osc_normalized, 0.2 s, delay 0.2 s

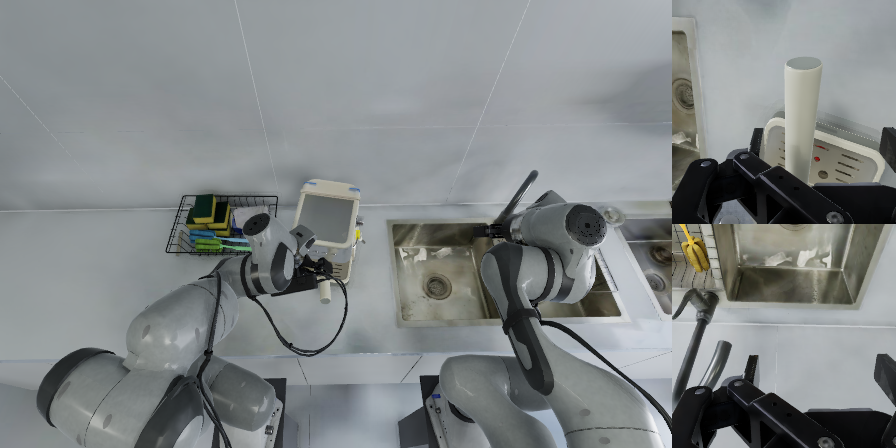R 349 -364 395, 50 0 -87, -2 100 -1, 88. L 316 110 185, 1 -34 -94, -3 94 -34, 87. Camera -135 48 1194, 54 0 -84, -2 -100 -1

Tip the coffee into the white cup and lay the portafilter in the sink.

[0.000, 0.000, 0.000, 0.000, 0.000, 0.000, -1.00, 0.002, -0.026, -0.059, -0.207, -0.023, 0.016, -0.62]
